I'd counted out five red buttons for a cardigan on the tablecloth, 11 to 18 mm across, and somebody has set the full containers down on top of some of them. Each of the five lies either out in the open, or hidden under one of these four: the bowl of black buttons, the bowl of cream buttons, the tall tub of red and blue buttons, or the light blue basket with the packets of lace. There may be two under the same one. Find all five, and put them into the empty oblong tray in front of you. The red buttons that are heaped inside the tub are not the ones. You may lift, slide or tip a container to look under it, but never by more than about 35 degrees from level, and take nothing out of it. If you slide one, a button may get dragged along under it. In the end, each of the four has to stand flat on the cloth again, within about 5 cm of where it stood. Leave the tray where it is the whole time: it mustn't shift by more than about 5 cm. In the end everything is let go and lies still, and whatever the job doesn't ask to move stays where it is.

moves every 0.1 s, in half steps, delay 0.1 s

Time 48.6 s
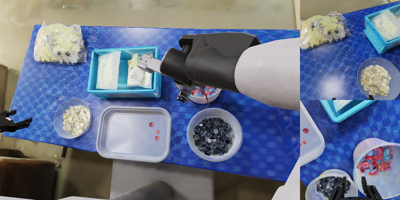C570 R493681303503600505555494583031e544565268 L347674291524582552590501457071e370599187

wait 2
R498522500
R496542502
R500548498498502500495
R502546498498500500495
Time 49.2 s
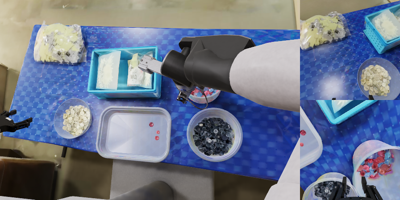C570 R493687303503600505555495583030e542567268 L347674291524582552590501457071e370599187

R504532500498500500488
R502520498500500498491
R500508498500500498476
R498504496500500500480
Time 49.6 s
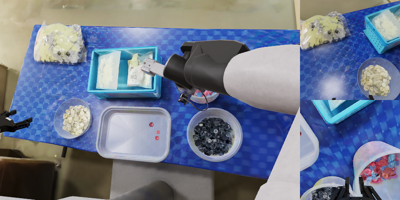C570 R493692303503600505555494583009e540570269 L347674291524582552590501457071e370599187

R500502500500500500491
hold
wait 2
R504492504
R509482507
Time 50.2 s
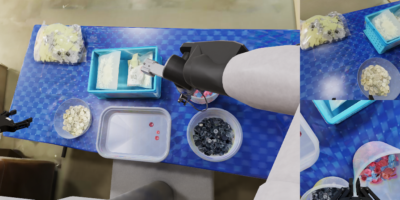C570 R493692303503600504555495583005e540569269 L347674291524582552590501457071e370599187

R522478522
R533478535
R547484550
R553488557
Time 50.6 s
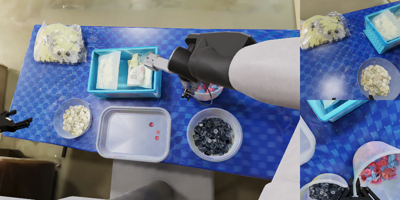C570 R498688308502600503555496584005e541566269 L347674291524582552590501457071e370599187

R547492550
R545494550
R545498550
R547496550
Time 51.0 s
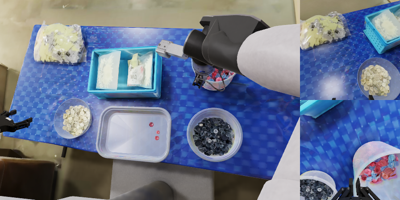C570 R508688318502600504555496583005e540564271 L347674291524582552590501457071e370599187

R529496532
R520498526
R520500524
R524500526
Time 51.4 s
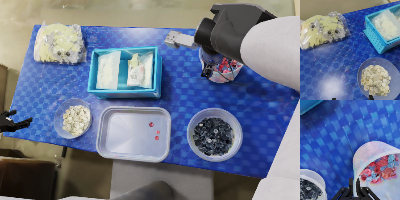C570 R513688323503600504555495583005e539564272 L347674291524582552590501457071e370599187

R520500520
R514498517
R511500513
R509500513
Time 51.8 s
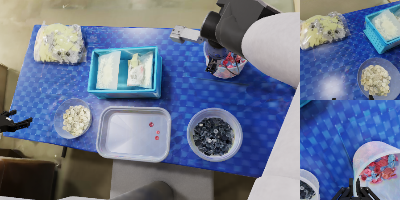C570 R516688326503600504555495583005e537564273 L347674291524582552590501457071e370599187

R509500511
R509498509
R509498509
R507500509
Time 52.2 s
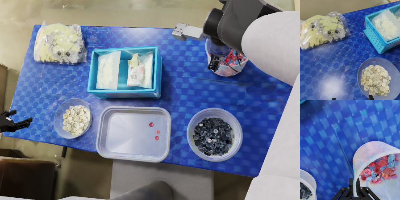C570 R517688328503600504555495583005e536564273 L347674291524582552590501457071e370599187

R505500506
hold
hold
hold
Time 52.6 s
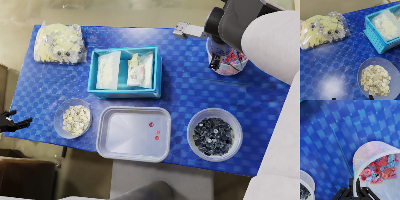C570 R518689328503600504555495583005e536564273 L347674291524582552590501457071e370599187

R491496491
R480496480
R463494465
R452492456
R461494467
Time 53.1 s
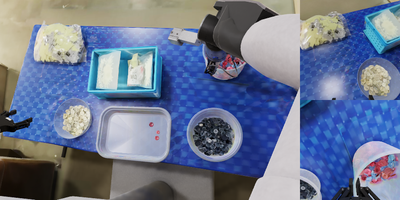C570 R512688322504600505555494583005e539564272 L347674291524582552590501457071e370599187

R461496465
R458498458
R445500443
R462500461
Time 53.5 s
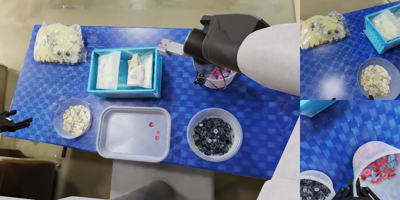C570 R504688314504600505555494583005e541564270 L347674291524582552590501457071e370599187

R463506463
R458510458
R458508458
R469510471
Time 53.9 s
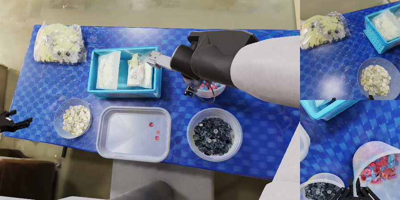C570 R497689307504600505555494583005e541567269 L347674291524582552590501457071e370599187

R478514482
R483516485
R489512493
R496506500500500502528
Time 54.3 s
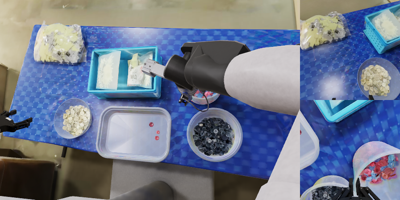C570 R494692303503600504555495583005e540570268 L347674291524582552590501457071e370599187

R498504500500500502528
R500498498500500500521
R500490498500500498505
R500460498
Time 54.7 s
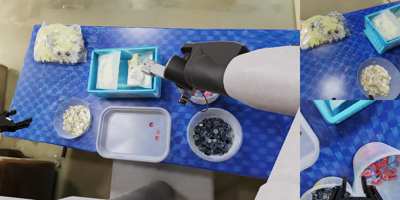C570 R493692303503600504555495583031e540569268 L347674291524582552590501457071e370599187

R496432500
R502420502
R510418499
R527416490e547434488
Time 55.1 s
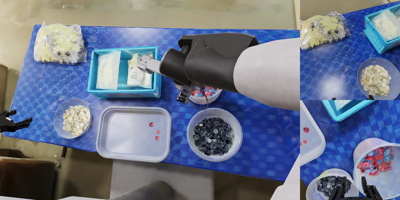C570 R494678301504600504555495583031e547562267 L347674291524582552590501457071e370599187

R537412485e552426479
R530446493
R510480501
hold
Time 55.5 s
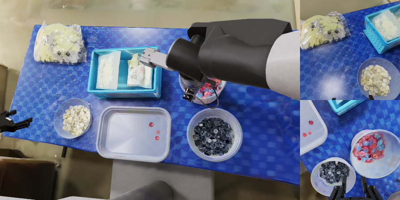C570 R499667300503600505555494583031e553554265 L347674291524582552590501457071e370599187

hold
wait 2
L510512495496502502500e504500498
L534546479487506509500e512502495
L571582460480512520500e523502488
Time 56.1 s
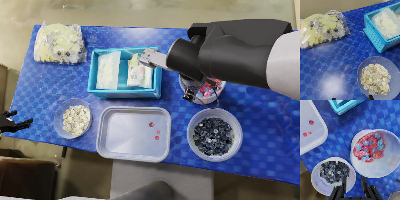C570 R499667299503600505555494583031e553553264 L348678289521585548589503455071e372600186

L603598445474518526500e534502481
L627594438475524532500e540502480
L636572450485530535500e542500480
L639546463493532533500e540498480
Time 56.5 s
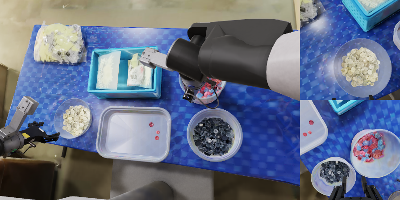C570 R499667299503600505555494583031e553553264 L365694280506594533581515443071e377600184

L628520476500530528500e537498483
L608500490506524520500e531498485
L572496494503514510500e519498490
L532496497500506504500e508500497
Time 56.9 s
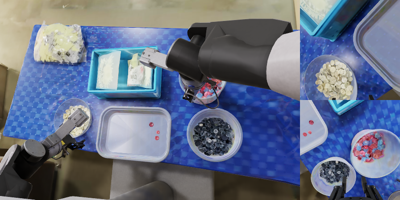C570 R499667299503600504555494583031e553553264 L387698276493594534564530430071e384600181

L506498499
hold
hold
hold
L500500498500500500461
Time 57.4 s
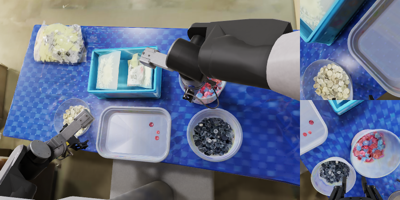C570 R499667299503600504555494583031e553553264 L390697276493594534563531429071e385600180

L502500498500500500461
L500512504500500500473
L501522508500500500492
L501526510e486510519
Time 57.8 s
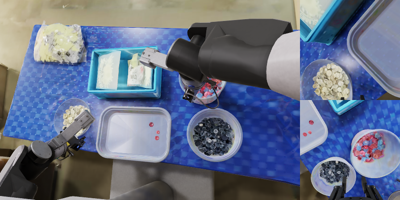C570 R499667299503600504555494583031e553553264 L389700276492594534563531428033e384600181

L501520510e482508518
L495518510500502500493
L497518510500500500494
L497516510
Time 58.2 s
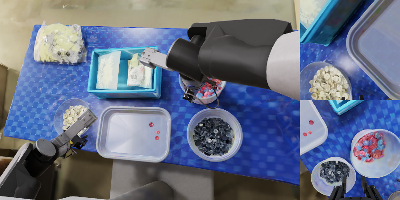C570 R499667299503600504555494583031e553553264 L389703277493594534563531428029e383602184

L499516510
L501512508
L501510506502500500491e489504511
L501510506502500500491e487504511
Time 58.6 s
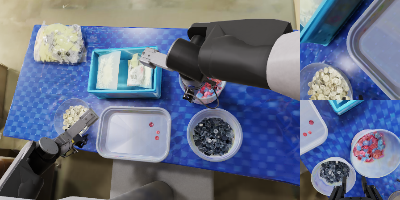C570 R499667299503600504555494583031e553553264 L389706278493594534563531429026e383603186

L498508504500502500494
L498502504500500500481
L500500502500500500482
L500500502500500500491
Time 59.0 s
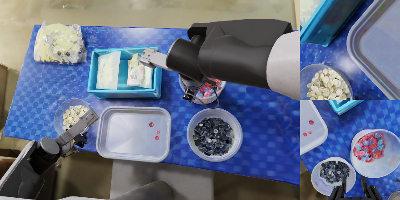C570 R499667299503600504555494583031e553553264 L389707279493594535563531429006e382603187

hold
hold
hold
L500488502
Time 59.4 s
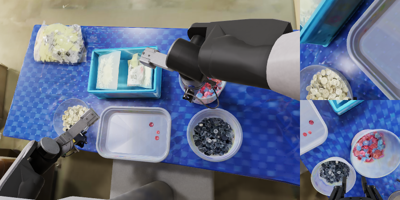C570 R499667299503600504555494583031e553553264 L389707279493594535563531429003e381603187

L500476500
L498470500
L498474498
L498486498
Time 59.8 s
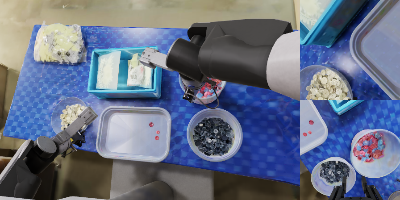C570 R499667299503600504555494583031e553553264 L389702279493594535563531429003e381602186

L500496498
hold
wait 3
L462508519e484506520
L376520569498502500498e453516562
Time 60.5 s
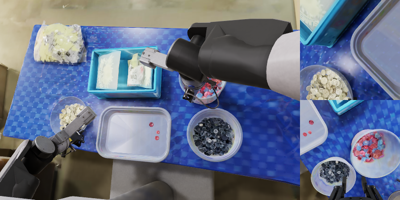C570 R499667299503600504555494583031e553553264 L388703280494594534563530428003e378602189

L296508617e431520601
L309484613504496504498e440512590
L405482561504494504498e472504545
L479496516
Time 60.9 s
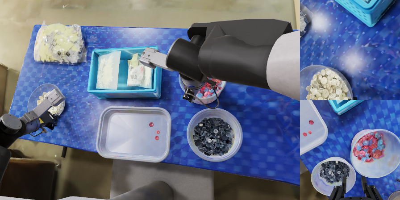C570 R499667299503600504555494583031e553553264 L357703297492594534563531429003e369604200

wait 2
L502498504
L502498504
L502500504
hold
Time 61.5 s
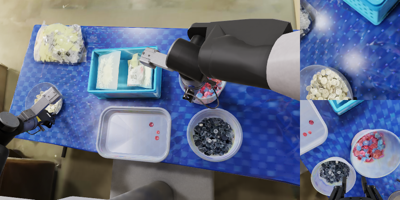C570 R499667299503600504555494583031e553553264 L357703297492594534563531429003e369604201

hold
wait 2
L542508474500502500498e516500478
L632514424498504500498e552496433
L700506382498502498498e583486400
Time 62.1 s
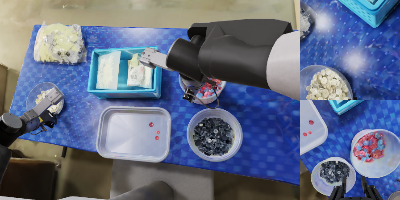C570 R499667299503600504555494583031e553553264 L366704292491593535562533429003e373604197

L675490396e574480411
L584490448e534486457
L515496487
L496498498
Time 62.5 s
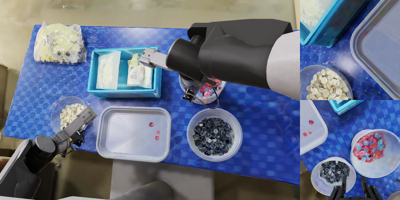C570 R499667299503600504555494583031e553553264 L389703280493594534562531428003e382602186

hold
hold
L498500496
hold
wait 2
